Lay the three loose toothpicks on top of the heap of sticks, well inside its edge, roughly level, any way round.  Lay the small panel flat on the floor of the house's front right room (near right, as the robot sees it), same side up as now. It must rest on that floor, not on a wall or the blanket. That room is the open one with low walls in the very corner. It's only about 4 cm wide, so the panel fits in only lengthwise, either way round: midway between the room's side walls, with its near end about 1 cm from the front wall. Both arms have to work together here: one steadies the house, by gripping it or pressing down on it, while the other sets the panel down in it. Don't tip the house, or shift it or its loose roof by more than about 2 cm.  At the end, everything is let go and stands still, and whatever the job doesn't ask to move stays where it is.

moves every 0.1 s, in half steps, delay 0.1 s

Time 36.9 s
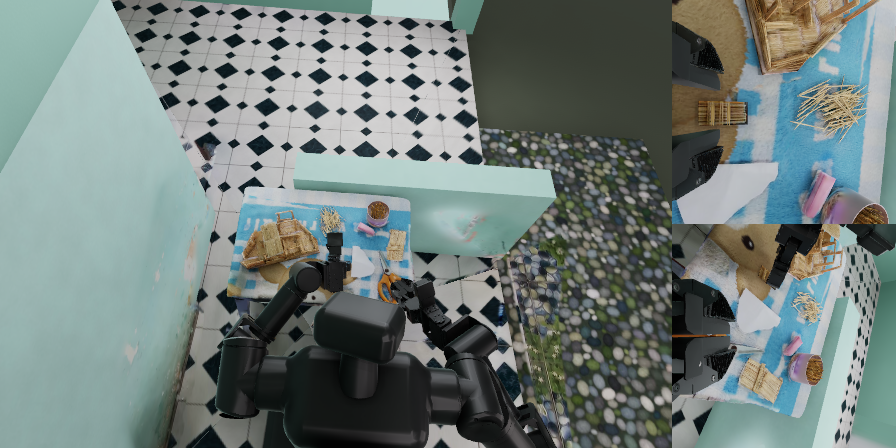C560 R552799370468557576592499540002e612760250 L502828398499586551600499503042e443773309

R492502506
R491502505
R492502506502498501500
R492504506
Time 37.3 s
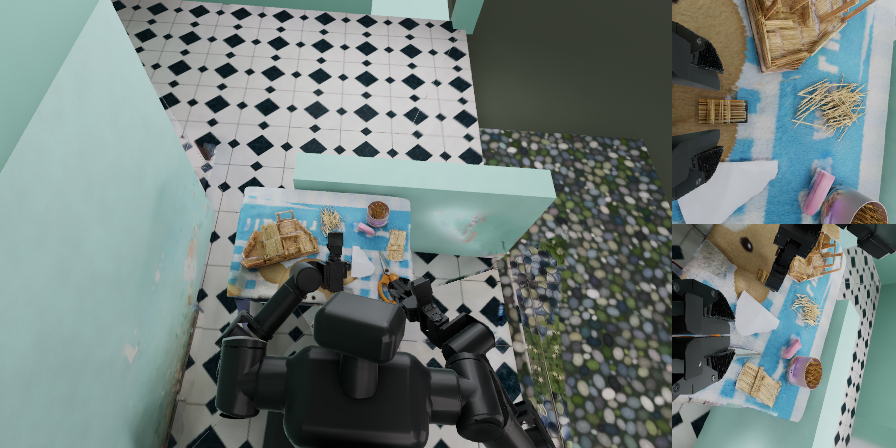C560 R551799371467557576591499541002e611761252 L502827398499586552600500502042e441772310

R492504504
R491502505 Le490494509
R492502506 Le488492511
R492502506500498500500
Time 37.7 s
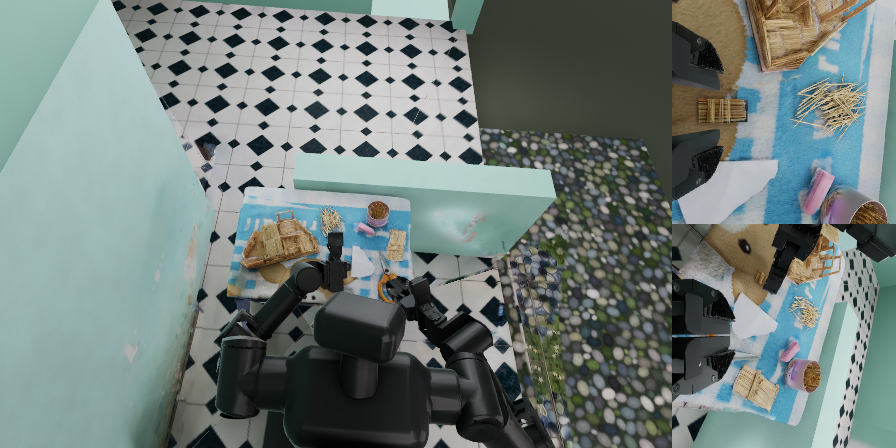C560 R549800372466556576591499541002e611762253 L502827398499586552600499502042e441772311

R493502505
R496502502
hold
hold
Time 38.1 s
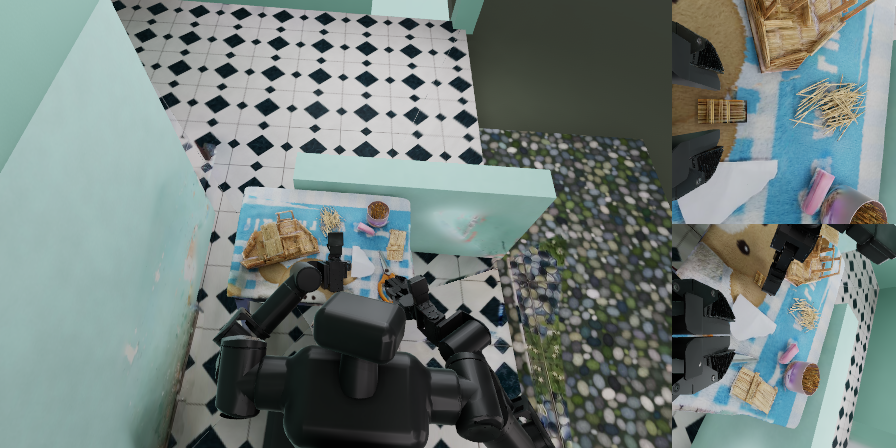C560 R548800373466556575591499542002e611763254 L502827398499586552600500502042e440771312

hold
L500506500
L502510501
L502512501
L502508501
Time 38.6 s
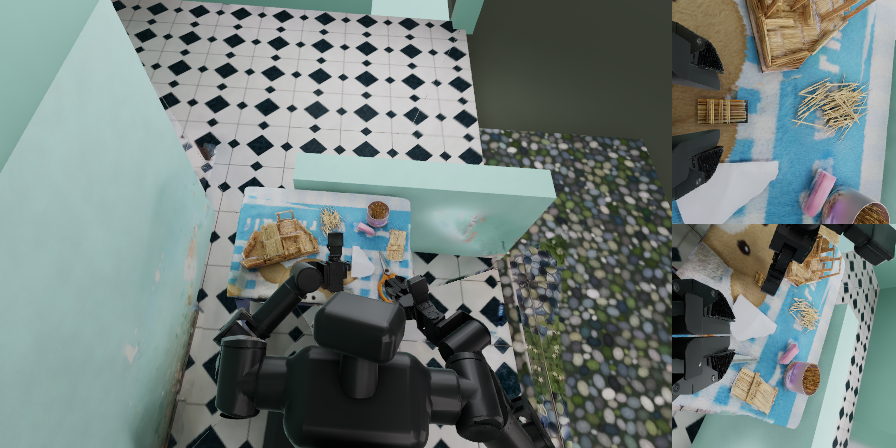C560 R548800373466556575591499542002e611763254 L502829398499586552600500502042e440771312

L503508500
L504508501
L504510498
L504508498
